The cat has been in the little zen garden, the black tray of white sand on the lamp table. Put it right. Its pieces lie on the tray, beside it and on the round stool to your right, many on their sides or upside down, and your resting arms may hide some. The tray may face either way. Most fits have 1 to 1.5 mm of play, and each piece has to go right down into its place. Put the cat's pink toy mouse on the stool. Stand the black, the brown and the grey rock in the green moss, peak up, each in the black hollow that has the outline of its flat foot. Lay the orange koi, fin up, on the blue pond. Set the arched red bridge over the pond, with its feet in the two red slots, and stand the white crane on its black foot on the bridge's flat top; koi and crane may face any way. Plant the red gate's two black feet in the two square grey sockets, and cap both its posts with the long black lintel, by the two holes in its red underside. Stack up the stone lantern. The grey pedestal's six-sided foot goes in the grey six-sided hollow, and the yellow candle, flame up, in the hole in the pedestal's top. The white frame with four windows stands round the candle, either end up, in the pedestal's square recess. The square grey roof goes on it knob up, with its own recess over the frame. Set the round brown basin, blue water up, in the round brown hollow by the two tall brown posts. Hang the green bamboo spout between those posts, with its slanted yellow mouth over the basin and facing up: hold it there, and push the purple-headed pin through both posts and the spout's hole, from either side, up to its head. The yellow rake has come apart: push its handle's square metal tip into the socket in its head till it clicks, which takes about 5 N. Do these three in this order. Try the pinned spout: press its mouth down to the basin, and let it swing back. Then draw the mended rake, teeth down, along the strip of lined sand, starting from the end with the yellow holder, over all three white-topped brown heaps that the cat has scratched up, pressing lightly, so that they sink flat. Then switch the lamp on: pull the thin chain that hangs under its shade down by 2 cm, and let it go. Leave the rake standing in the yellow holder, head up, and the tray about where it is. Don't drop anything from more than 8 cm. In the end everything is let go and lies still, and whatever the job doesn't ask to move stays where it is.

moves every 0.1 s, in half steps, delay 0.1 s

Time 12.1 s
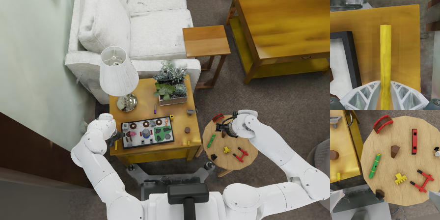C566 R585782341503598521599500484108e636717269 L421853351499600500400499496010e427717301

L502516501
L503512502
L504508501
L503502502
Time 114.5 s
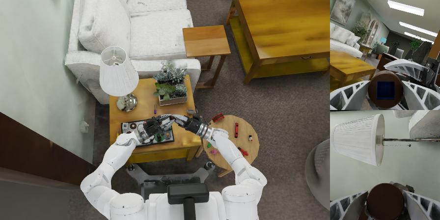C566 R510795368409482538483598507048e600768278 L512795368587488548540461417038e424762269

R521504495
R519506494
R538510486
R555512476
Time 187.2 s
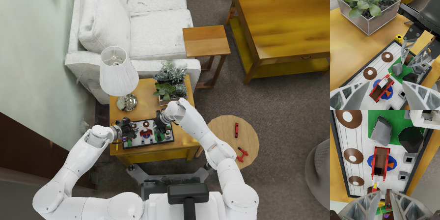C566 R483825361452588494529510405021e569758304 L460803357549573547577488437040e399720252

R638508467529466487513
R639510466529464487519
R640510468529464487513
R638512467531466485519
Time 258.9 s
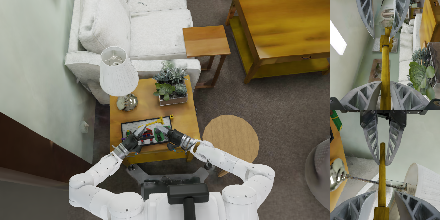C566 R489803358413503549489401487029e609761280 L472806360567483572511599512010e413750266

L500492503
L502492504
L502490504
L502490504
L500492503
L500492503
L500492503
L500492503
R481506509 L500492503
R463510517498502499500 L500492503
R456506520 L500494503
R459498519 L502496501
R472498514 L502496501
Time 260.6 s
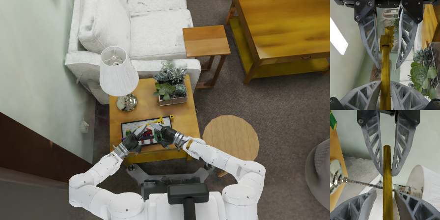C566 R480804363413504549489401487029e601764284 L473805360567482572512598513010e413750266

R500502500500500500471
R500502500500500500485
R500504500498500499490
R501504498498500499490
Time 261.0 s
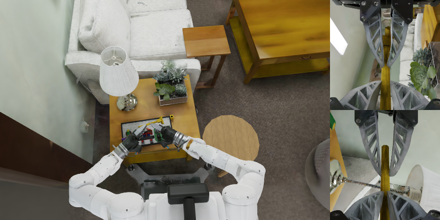C566 R480804363413503549489401487010e600764284 L472805360567483572512598513010e413750266

R501504498498500499490
R503504500
R503504500
R503504500
R503506500
R503506500
R503506500
R503506500
R503506500
R503504500
R503504500
R501504498
R500504500
R500504500
R502504501 L500500500500500500514
R500504500 L500500500500500500511
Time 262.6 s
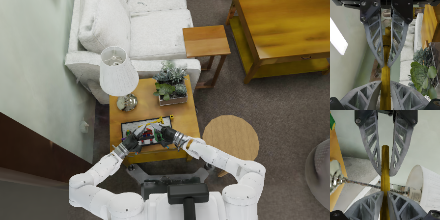C566 R479803363413503549489401487010e601764284 L472805360567482572512598513011e413750266

L500500500500500500508
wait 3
L494504495
L490506490
L485506487
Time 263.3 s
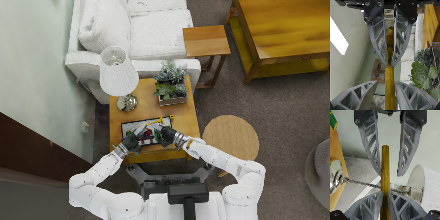C566 R480804363413504549489401488011e601764284 L472804360567482572512598513021e413750266

L482508484
R505500504 L469512468
R505500504 L455516452
R513506512507498488490 L468518466
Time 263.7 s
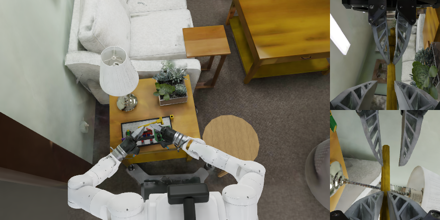C566 R479804362413504549488401488010e601764284 L468804355567481572513598514021e412749265

R519508519512496477490 L488516486
R529508531519492464490 L498508496e499506484
R534510538523488455490 L500506497e499506484
R545510550527488453490 L509514524494498505500
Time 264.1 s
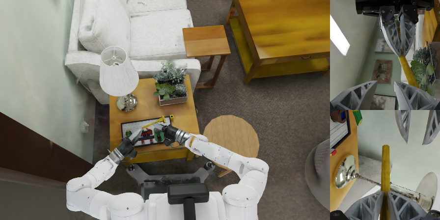C566 R484809366413519546469407479010e604759287 L466805353567481572513598514021e411749263

R550510557527490453490 L526520546487498511500
R552516558525490452490 L547516581482500514500
R550516557525488452490 L560518601479500519500
R549514558527488450490 L559510603477500521500
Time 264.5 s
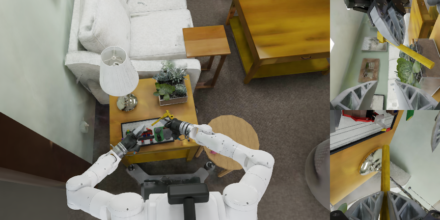C566 R494816375420541545442429462010e607751294 L472811364567496574503600502021e412748265

R549514558527488450490 L555508590476502522500
R543510554525488452490 L540502567483502517500
R539510548524488453490 L532498551490500510500e510500520
R526506539526488455490 L518504523494500505500e507506508
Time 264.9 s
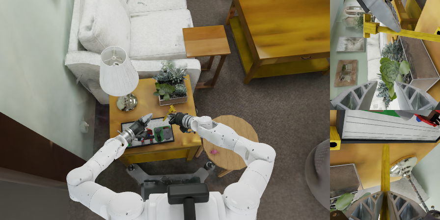C566 R504821384434558547426458448010e606745299 L480813380567515573490599488021e413745272

R521504535525488452490 L508502506
R509500524520488460490 L501508496
R500494520517490470490 L501508496
R496504509508494486490e486504505 L501508496
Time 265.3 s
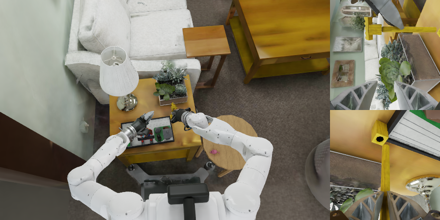C566 R511824391452570553421493439010e603741304 L482813383566518573488598486021e414746273

R490512500 L498508496
R492518497 L498508496
R494518495 L498508496
R491514496 L498508496
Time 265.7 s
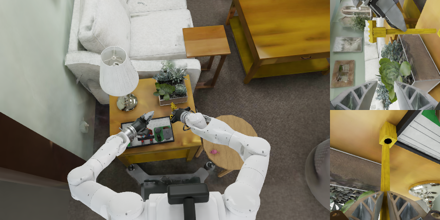C566 R511827393456571555422500437010e601742305 L482813383566518573488598486021e414746273

R494512495 L498508496
R492504497 L498508496
R492500497 L500506497
R492498497 L498504499
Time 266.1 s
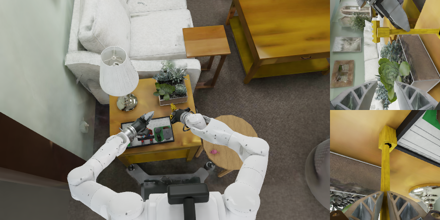C566 R511829393456571555422500437010e600743305 L482813383566518573488598486021e414746273

R492498497
R492498497
R492498497
R495498496
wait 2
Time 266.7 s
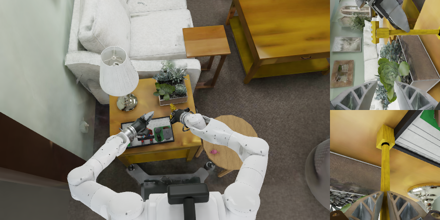C566 R511829392455571554423500437010e600743305 L482813383566519573488598486021e414746273

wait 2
R502504501503500502490
R502508504506500502490
R504512501
R503508500
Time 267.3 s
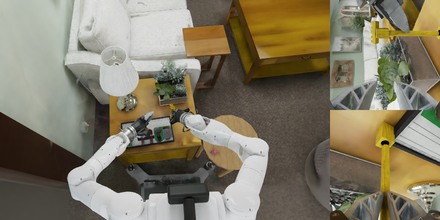C566 R510829393454569556423500436010e600744305 L482813383566519573488598486021e414746273

R500504500
hold
R500506500
R499508502
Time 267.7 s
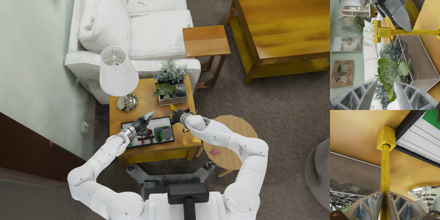C566 R511830393454569556423501437010e600744305 L482813383566519573488598486021e414746273

R500510500
R501512498
R502512497
R504512495
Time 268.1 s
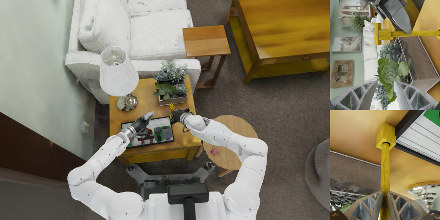C566 R510830393454568557423501436011e599744305 L482813383566519573488598486021e414746273

R504512495
R504512495
R504508498
R504508498
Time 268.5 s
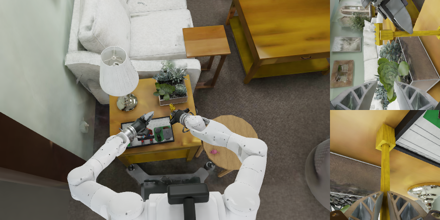C566 R510831393454568557423501437011e599745305 L482813383566519573488598486021e413746272

R504506498
R504506498
R504506498
R504506498
R504506498
R504506498
R504506498
R502506497
R502504497
R502504497
R502504497
R504504498
R504504498
R502504497
R502504497
R504504498
R504504498
R502504497
R504508498 L487498501506498512500
R504514498 L474496501509494524500
R504516498 L459486502514492535500
R500514500502500501490 L453480503518490543500
R499512502 L440476503520488547500
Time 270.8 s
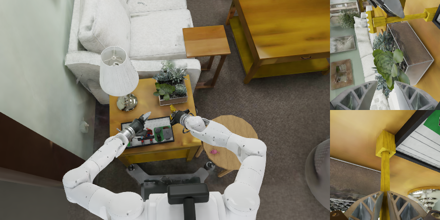C566 R511834392454569556423501436010e599745305 L475814383558526577468594492021e410742269

R499512502 L437474501518490546500
R499510502 L430474501517490547504
R499510502 L429474502519490549500
R499504502502500501514 L430474504518490546500
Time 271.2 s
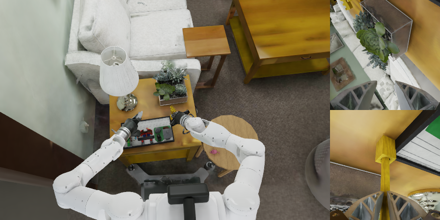C566 R511836392454569556423501436010e598747304 L461810383541533585437578500023e405735264

R499500502502500501507 L430474504518488546500
R502490497 L433476503520488547500
R506478495 L437478501518490546500
R515468486 L444482501518490546500
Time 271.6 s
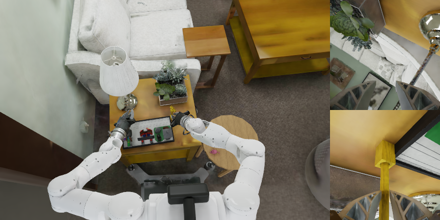C566 R511837391454569556423501436017e599747304 L446806384521532592414550502024e403731261

R520460483 L449482502518488546500
R513468492 L463486500518488546500e504516501
R506480505 L474488501518490546500e508524506
R500488507 L483496500513492537500
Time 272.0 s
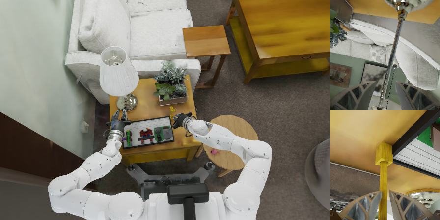C566 R514833387454569556423501436017e604744302 L435802384503523597401516499024e403731261

R497488508 L486500499509494529500
R495488506 L496500502505496514500
R495488506 L504504501
R494488508 L507500500
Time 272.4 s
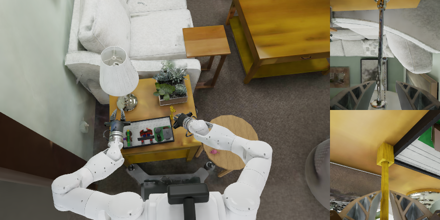C566 R515833387454569556423501436017e604744302 L431802384495518598400500495024e404734263

R494488508 L504500501
R495488506 L504500501
R495488506 L504500501
R494488508 L504500501
R494488508 L504498501
R495488506 L507500500
R495488506 L504500501
R494488508 L504500501
R496488509
R497488508
R495488506
R495488506
R495488506 L496502519
R495488506 L487506538
R495492506 L487506562
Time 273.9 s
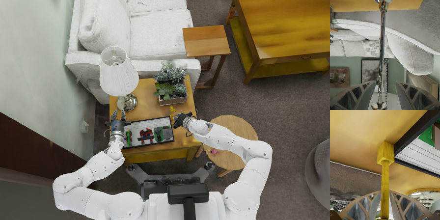C566 R515833387454569556423501436017e604744302 L432803385496518598400500495024e405735264

R496494505 L490506575
R498496503 L495504581
R497496500 L494504580
L495502561
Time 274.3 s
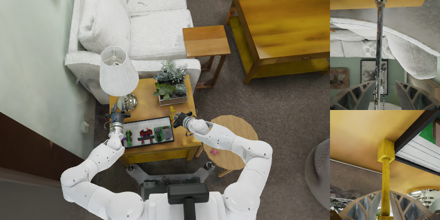C566 R514832388454568557423501436017e604744302 L430806400496518598400500496024e410740272

L495500544
L496500522
L498496509
L498496503
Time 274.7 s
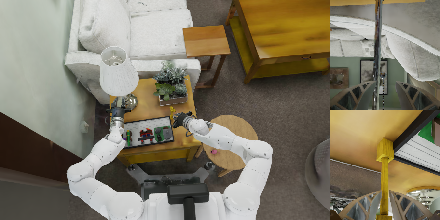C566 R514832388454568557423501436017e604744302 L430806407496518598400500495024e413742276

L498496503
L498496503
L498496503
L499496502
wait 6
L502504524502502501500
L505508548
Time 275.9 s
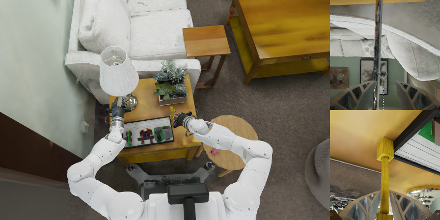C566 R514832388454568557423501436017e604744302 L430806407495517598400500495024e414742276

L505508551
L502506544
L499504529
L500502517
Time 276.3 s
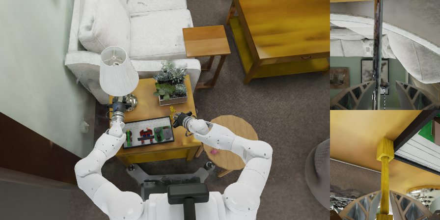C566 R514832388454568557423501436017e604744302 L430808416496517599400500496024e419746282

L500502507
L502502504
L503500502501500498476
L502500501501500498476
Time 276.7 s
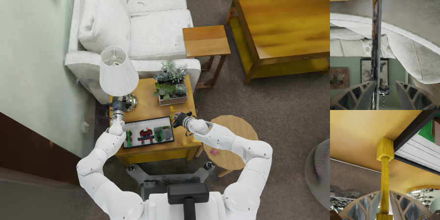C566 R514832388454568557423501436017e604744302 L430808418496517599400500496018e421746283

L503502500500500500489
L500502500500500500491
L500502500500500500491
L500502500498500499491
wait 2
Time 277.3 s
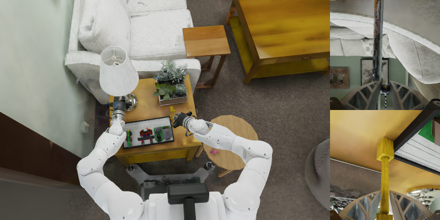C566 R514832388454568557423501436017e604744302 L430808418496517599400500496010e421746284

hold
hold
L500508500
L500516500
L501522498
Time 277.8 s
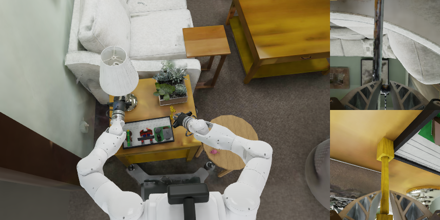C566 R514832388454568557423501436017e604744302 L430808418496517599400500496010e421746284

L500524497
L500526497
L500526497
L501522496
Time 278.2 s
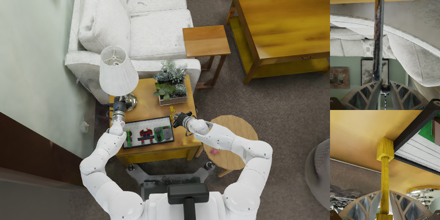C566 R514832388454568557423501436017e604744302 L430811418497516599400501496010e424749285

L501520496
L502516497
L501512496
L501508496
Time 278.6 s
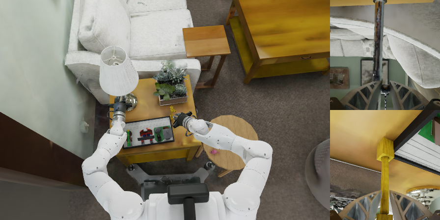C566 R514832388454568557423501436017e604744302 L430813418496516599400501496010e425750285

L502508497
L502508497
L501508496
L501508496
L502508497
L502508497
L501508496
L501508496
L502508497
L502508497
L501496496
L501482496
L502476497
L502476497
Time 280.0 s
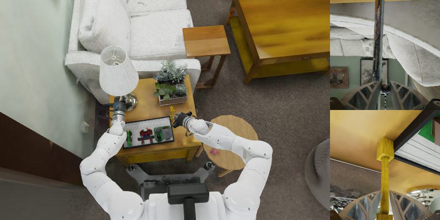C566 R514832388454568557423501436017e604744302 L430810418496516599400501496010e423748284

L501488498499500502515
L501500498499500502515
L501500498502502501512
hold
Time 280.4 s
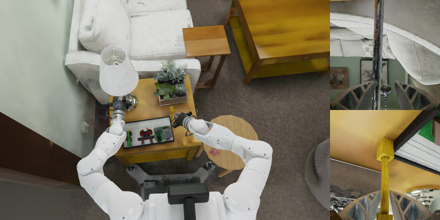C566 R514832388454568557423501436017e604744302 L430808418496517598400500496023e421746284

hold
hold
hold
L499500484
L501496471
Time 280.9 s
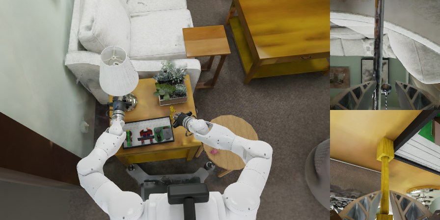C566 R514832388454568557423501436017e604744302 L430808418497516599400500497023e420746283

L500492433
L503484401
L515490409487504501500
L528494434478510503500
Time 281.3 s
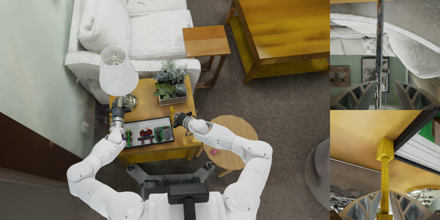C566 R514832388454568557423501436017e604744302 L431806404497518598400499497023e412741275

L546480437471516506517
L552474422464518508517
L558468414461520509527
L562466412461522509518
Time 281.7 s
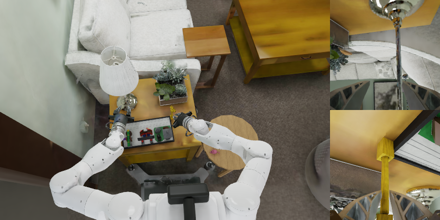C566 R514832388454568557423501436017e604744302 L439806390505538592400495507039e404731266

L565464411460522508526
L564462413461520509518
L563460417464522508527
L562464419461522509518
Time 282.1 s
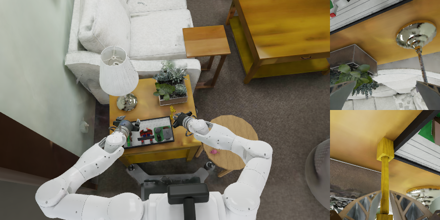C566 R514832388454568557423501436017e604744302 L451803371514566574403494524073e399720256

L551468433461522509526
L545468446464522508518
L536474464472518507510
L527478480480514507500e508508536
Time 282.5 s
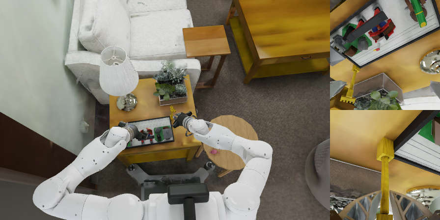C566 R514832388454568557423501436017e604744302 L462799353519586547408498540107e399717257

L513488492489506505500e506510522
L508494503
hold
hold
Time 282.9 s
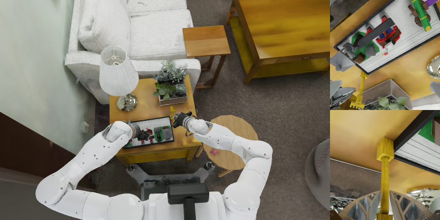C566 R514832388454568557423501436017e604744302 L465797351518591538411499545108e401718261

hold
hold
R515480483500500500526
R528460466500500500526
R540450460500500500540
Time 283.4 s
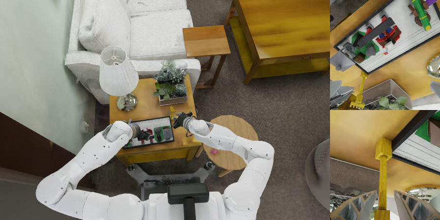C566 R515829385453568557423501436034e607743300 L465796351518591538411499545108e401718262

R544450463500502500529
R531470481500502500516
R516490495
R506500499
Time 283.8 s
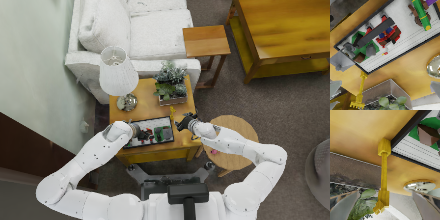C566 R521822380453568557423500437069e615738296 L465796351518591538411499545108e401718262

hold
hold
hold
hold
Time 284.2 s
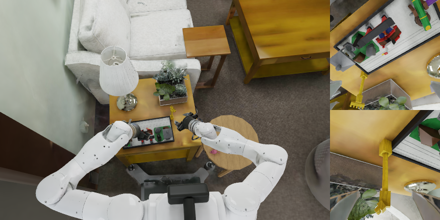C566 R521821380454568557423500437069e615738296 L465796351518591538411499545108e401718262

hold
hold
hold
hold
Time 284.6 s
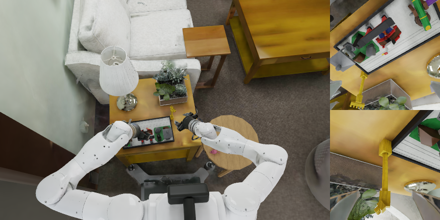C566 R521821380453568557423500437069e615738296 L465796351518591538411499545108e401718262

hold
hold
hold
hold
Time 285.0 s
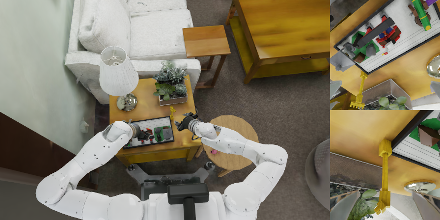C566 R521822380453568557423500437069e615738296 L465796351518591538411499545108e401718262

done
